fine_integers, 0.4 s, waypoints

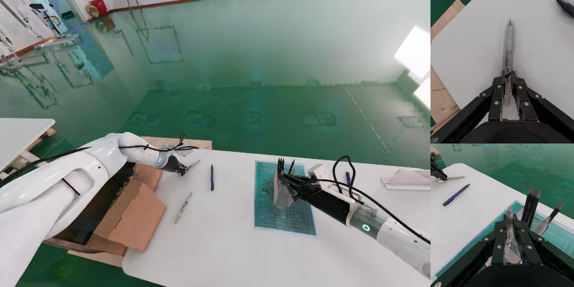R 565 -78 123, 60 67 -44, 72 -69 -6, 10. L 582 363 19, 39 -4 -92, -53 -82 -20, 9. Camera 215 21 707, 61 26 -75, 25 -96 -12
56473,-7810,12309,-21595,-8729,-13070,978,58200,36282,1869,-28551,9034,-6045,928

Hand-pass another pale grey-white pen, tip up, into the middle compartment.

56262,-7930,12549,-21521,-8601,-13068,3206,58173,36124,2206,-28556,9024,-6066,0
